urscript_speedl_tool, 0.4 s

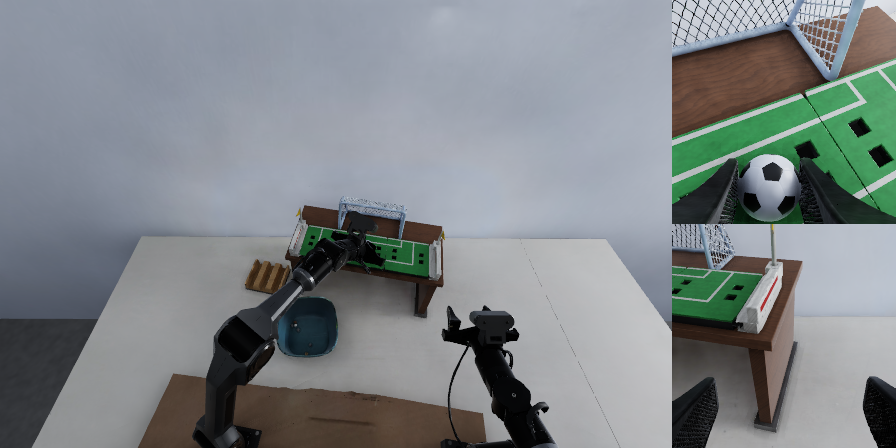R 327 716 354, -1 35 94, 100 0 1, 80. L 98 735 570, 46 64 62, 80 1 -60, 34. Camera 987, 1 75 66, 100 -1 0

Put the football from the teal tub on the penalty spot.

speedl(in_tool([0.000, 0.000, 0.000, 0.00, 0.00, 0.00]), a=5) # right
rq_move(49) # right
speedl(in_tool([0.001, 0.001, 0.000, 0.00, 0.00, 0.00]), a=5) # left
rq_move(255) # left
